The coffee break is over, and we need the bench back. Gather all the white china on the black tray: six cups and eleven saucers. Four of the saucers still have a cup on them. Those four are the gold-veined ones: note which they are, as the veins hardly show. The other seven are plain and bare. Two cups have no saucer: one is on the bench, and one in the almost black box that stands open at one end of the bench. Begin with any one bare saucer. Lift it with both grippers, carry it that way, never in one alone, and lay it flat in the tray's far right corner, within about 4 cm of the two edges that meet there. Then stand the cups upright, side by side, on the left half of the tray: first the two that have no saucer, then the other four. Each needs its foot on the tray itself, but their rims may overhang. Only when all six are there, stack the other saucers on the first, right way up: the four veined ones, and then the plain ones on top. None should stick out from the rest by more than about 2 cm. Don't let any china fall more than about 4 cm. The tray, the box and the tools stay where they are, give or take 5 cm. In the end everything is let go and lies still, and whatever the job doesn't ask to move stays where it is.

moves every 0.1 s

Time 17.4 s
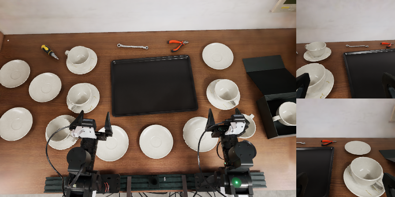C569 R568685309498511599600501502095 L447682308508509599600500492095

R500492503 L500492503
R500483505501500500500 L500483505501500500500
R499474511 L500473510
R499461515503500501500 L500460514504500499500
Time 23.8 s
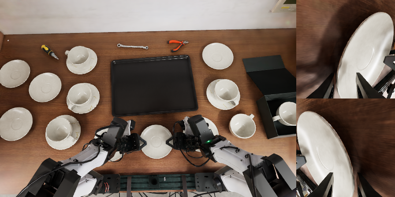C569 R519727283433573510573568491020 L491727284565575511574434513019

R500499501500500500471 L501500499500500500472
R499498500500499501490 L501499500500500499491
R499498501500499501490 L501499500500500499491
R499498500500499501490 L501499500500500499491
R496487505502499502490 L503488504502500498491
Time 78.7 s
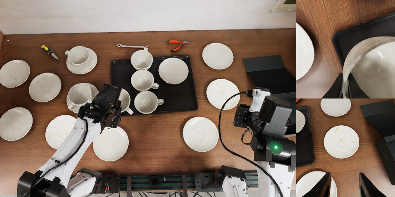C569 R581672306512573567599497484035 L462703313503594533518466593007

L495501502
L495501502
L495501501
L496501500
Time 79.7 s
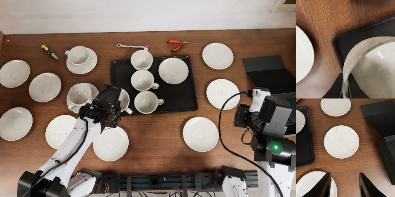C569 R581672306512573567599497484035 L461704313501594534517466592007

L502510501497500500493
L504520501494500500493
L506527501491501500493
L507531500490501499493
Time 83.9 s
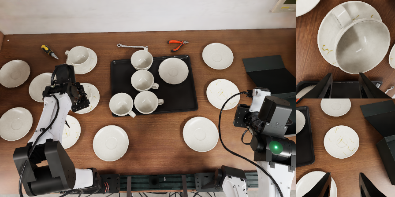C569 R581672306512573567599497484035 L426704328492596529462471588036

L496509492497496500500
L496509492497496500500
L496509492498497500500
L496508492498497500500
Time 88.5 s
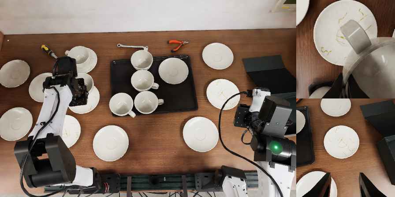C569 R581672306512573567599497484035 L428701332491597524494475597007

L547486538502561507494
L548487534503561506494
L544488528504554505494
L540490525506548503494
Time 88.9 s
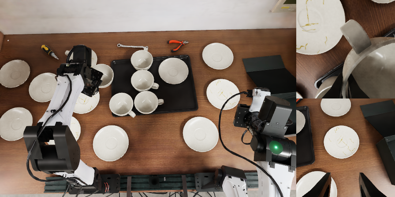C569 R581672306512573567599497484035 L442699342500596527549477584007

L532495520505536502494
L526499518505527500494
L517503515505516499494
L511505511505510499494
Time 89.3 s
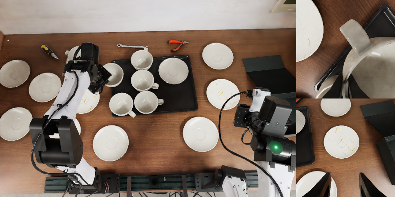C569 R581672306512573567599497484035 L448701346505596528569476568007

L508502507504505498494
L507502502502503498494
L507503499500503498494
L507503499500502498494
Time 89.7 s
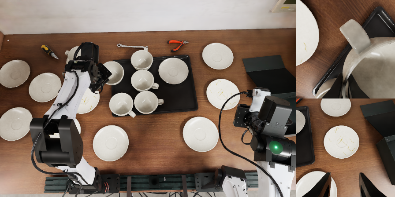C569 R581672306512573567599497484035 L448701347505595530571475566007

L506503499500502498494
L506502499500502498494
L505502499
L504502499
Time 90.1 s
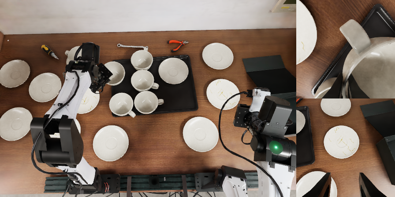C569 R581672306512573567599497484035 L449701347507595530571474565007

L502501499
hold
hold
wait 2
L501506499499500499494
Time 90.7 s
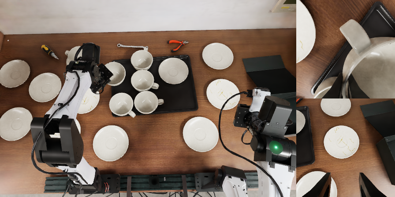C569 R581672306512573567599497484035 L450701347508595530571474565007

L502511499497500499494
L503522498494500498494
L504531497492500498494
L505536497491500497494
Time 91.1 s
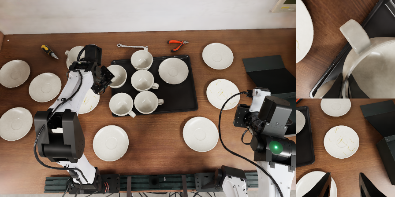C569 R581672306512573567599497484035 L451709347509597524571476566007

L505536496490500497494
L504528498492500497494
L503520499495500498494
L502507502
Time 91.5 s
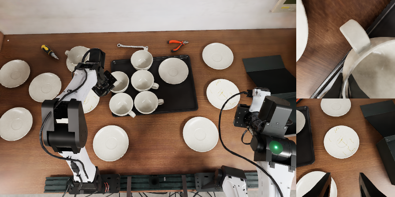C569 R581672306512573567599497484035 L452718345512598516571481567007

L500501502
hold
hold
L500500501499500499515
L500500501499500499515
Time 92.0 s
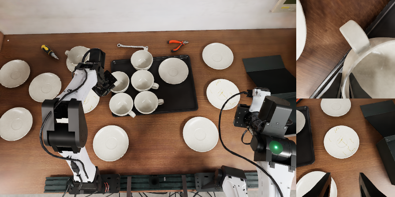C569 R581672306512573567599497484035 L452718345512598516571480567015

L499500502500500500511
L498500502
L498500502
L498500502
L497491498
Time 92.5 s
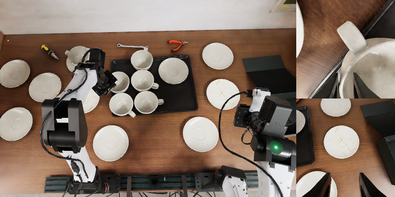C569 R581672306512573567599497484035 L453718346513598516571480567021

L497482493502499502500
L495465499506499502500
L492448505511498503500
L485458512509496503500
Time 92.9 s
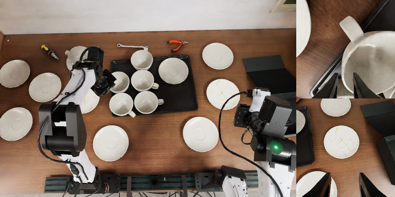C569 R581672306512573567599497484035 L452711345513598517571479567021

L477477518506494504500
L460487524506488507507
L446490529507483509507
L433487536508477512511
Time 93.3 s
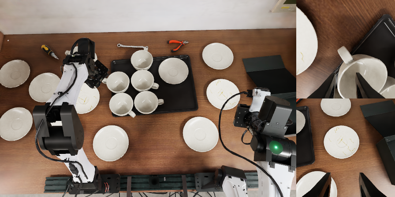C569 R581672306512573567599497484035 L442705354506596527566476571029

L426483542509473515509
L427485540509472516500
L430489535508473516500
L440494527506477514500
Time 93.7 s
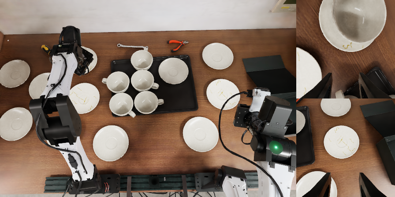C569 R581672306512573567599497484035 L423701369486592535551476583036

L447495523505480513500
L459505517504485510500
L467514513503489507500
L475518506501492505500
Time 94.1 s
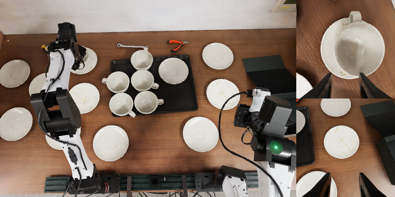C569 R581672306512573567599497484035 L413703376475589538543475587036

L480516503500494504500
L484508500500495503500
L487503498500495502500
L488501497500495502500
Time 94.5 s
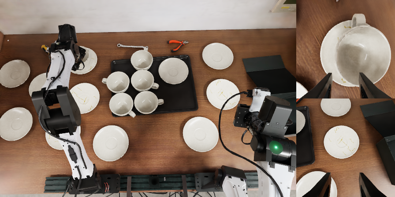C569 R581672306512573567599497484035 L411706377474589537542476587036

L488501498500495502500
L489501498500496502500
L489501498500496502500
L490500498500496502500
L494500499500497502500
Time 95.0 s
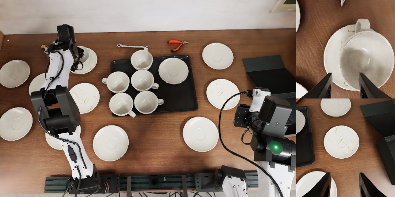C569 R581672306512573567599497484035 L409707376471589536540477589036

L497500500
hold
hold
hold
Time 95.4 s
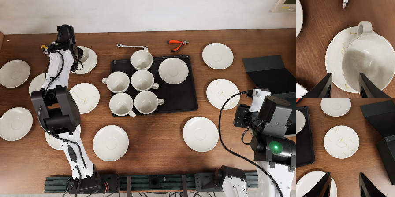C569 R581672306512573567599497484035 L408707376470589535539477589036

hold
L499506501
L498512501500500502500
L494523501498499503500
L492534498495498504500
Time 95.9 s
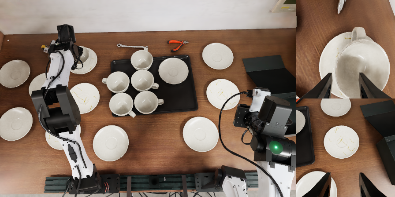C569 R581672306512573567599497484035 L407707379468586539539474589036

L492536496493498504500
L493531496493498503500
L495517496496499502500
L497504499
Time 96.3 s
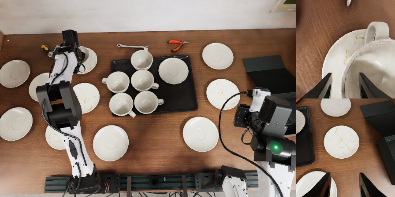C569 R581672306512573567599497484035 L405718378465588533537481591036

L498498500
L498497499
L499498499
L499498499
L499498499
L499498499
L499498499
L500498499
L500498499
L500498499
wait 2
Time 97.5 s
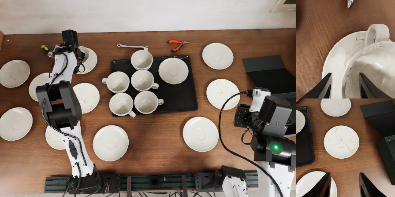C569 R581672306512573567599498484035 L405717378464587533537481591036

L500498499500500500464
L500498499500500500464
L501498500500500500488
L501499499500500500492
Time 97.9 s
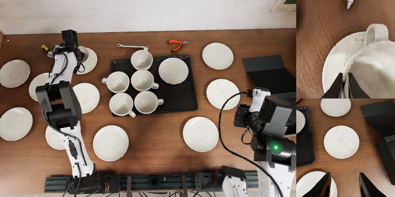C569 R581672306512573567599498484035 L404717378464587533538481591008

L501499499500500500492
L501499499500500500492
L502490495
L503481491
L502454498506501501492
L501428509513502503492
L509432506511506503492
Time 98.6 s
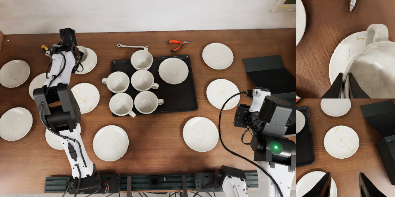C569 R581672306512573567599498484035 L405710376464587533538481590009

L517445497506510502492
L532460488504516503492
L544474480503521503492
L561482480503526502492
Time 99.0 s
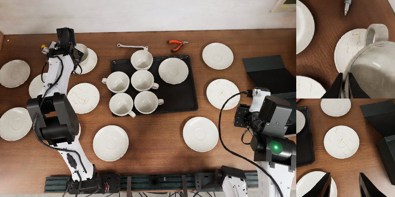C569 R581672306512573567599498484035 L409700370464585539547481586009

L571482484504529501492
L570482503506529501492
L566484521507528500492
L558487534507525500492
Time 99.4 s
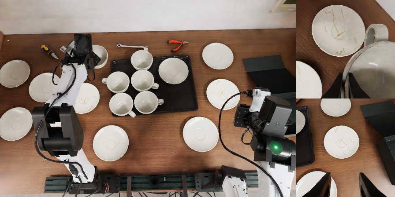C569 R581672306512573567599498484035 L429697368475583550570480569008

L552490536506522499492
L543494534506517499492
L537501526505512498492
L527508517503508498492
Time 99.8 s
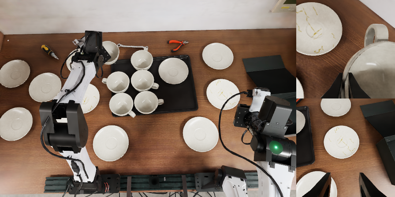C569 R581672306512573567599498484035 L440696375483581556580479555009

L519510514503505498492
L514508511503504498492
L512508507501504498492
L512509504499504498492
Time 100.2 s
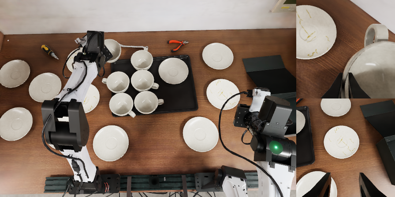C569 R581672306512573567599498484035 L442696377484579560582477553009

L512509503499503498492
L512509504499503498492
L512509503499503498492
L511508503500503498492
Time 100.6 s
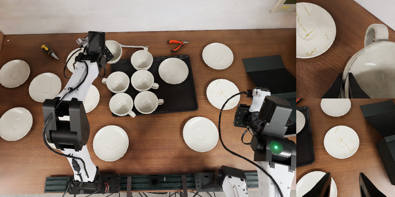C569 R581672306512573567599498484035 L443698377484579559582477553009

L509503503
L505501502
hold
hold
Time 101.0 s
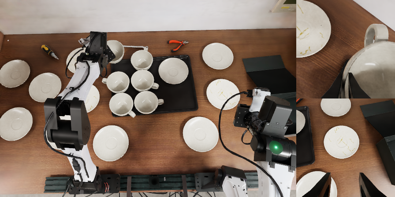C569 R581672306512573567599498484035 L445699378487579560583475551008

hold
hold
hold
L500507499498500499492
L501514498497500499492
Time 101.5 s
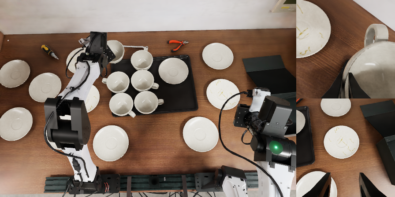C569 R581672306512573567599498484035 L445699378487580559583476551008

L502525498494501499492
L504533497493501498492
L504537497492501498492
L504537497492501498492
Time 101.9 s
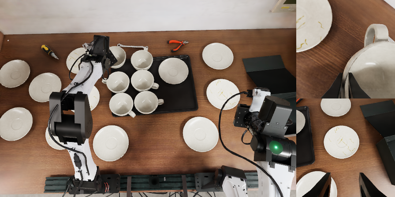C569 R581672306512573567599498484035 L446711377488584553583479552008

L503529498494501498492
L503520500496501498492
L502507502
L500501502
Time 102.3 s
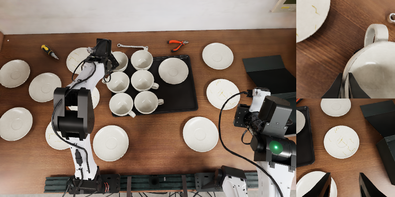C569 R581672306512573567599498484035 L448718376491587548583480551008

L498499502
L498498502
L498498502
L498498502
L498498502
L499498502
L499498502
L499498502
L499498502
L499497502
L499497501
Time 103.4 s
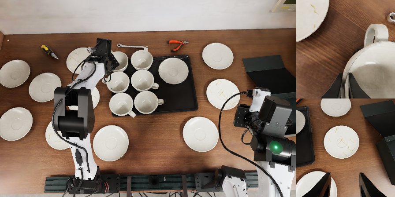C569 R581672306512573567599498484035 L448718377492587548583480551008

L499497501
L499497501501500501515
L499498501501500501515
L499498501500500501511
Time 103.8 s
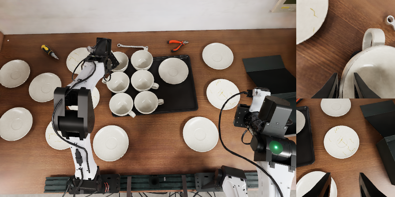C569 R581672306512573567599498484035 L448717377491587549583479551022

L499501498
L499502497
L500504496
L500495489
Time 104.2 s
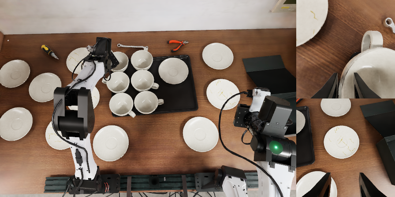C569 R581672306512573567599498484035 L447717378491587549583480551022

L501487483497500499500
L502466482499501499500
L503446483502502499500
L501453474500504501500
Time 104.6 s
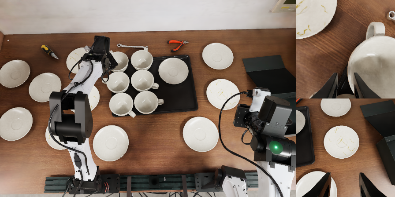C569 R581672306512573567599498484035 L447709371490589545584483552022

L498469466496505503500
L494488451490510509500
L489502438485514514500
L485507426482518520500
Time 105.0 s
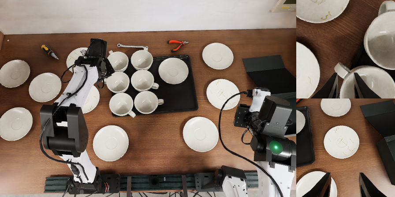C569 R581672306512573567599498484035 L444705356486593535589496546022

L482506421481522524500
L480507418481524528505
L478509418481525530505
L476514418481525532500
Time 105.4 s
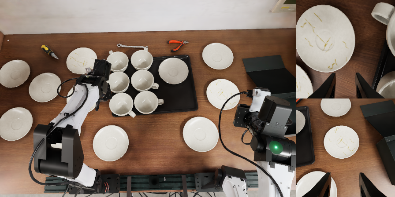C569 R581672306512573567599498484035 L439708329468592521593528522026

L475516421483524533500
L474516423484523534500
L473515426486523534500
L475512436490519531500
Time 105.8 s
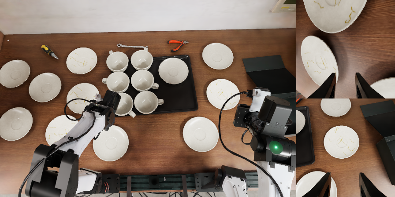C569 R581672306512573567599498484035 L432714303444581516581558491027

L477509444493516527500
L478507459497511520500
L479506469499507514500
L478509484501503509500
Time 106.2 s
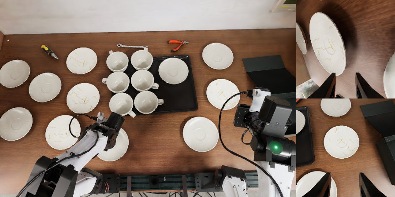C569 R581672306512573567599498484035 L426717290432570521567571480027

L478513493500503506500
L481511497498502505500
L484507496496502504500
L489505495496502503500
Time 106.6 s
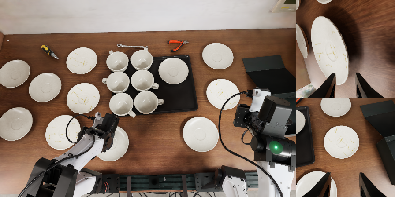C569 R581672306512573567599498484035 L423719293431568525566573482027

L491505491495501503500
L493505489495501503500
L494504490497500502500
L494504490497499502500
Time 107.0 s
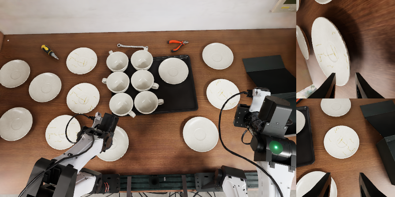C569 R581672306512573567599498484035 L422720292431568525564574479027

L494504491498499502500
L496503493
L497502496
L499501498
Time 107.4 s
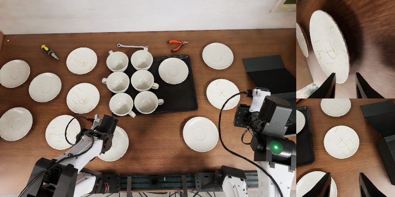C569 R581672306512573567599498484035 L421721290430567523563574478027

hold
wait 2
L498505502
L496509503
L489513503
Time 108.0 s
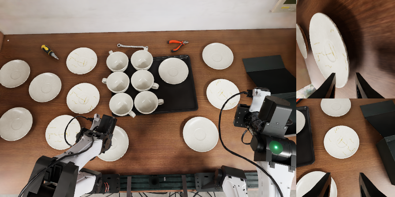C569 R581672306512573567599498484035 L421722292430567525564574481027

L484515503496501501500
L483510502495502501500
L486505499493504501500
L493503499493504500500
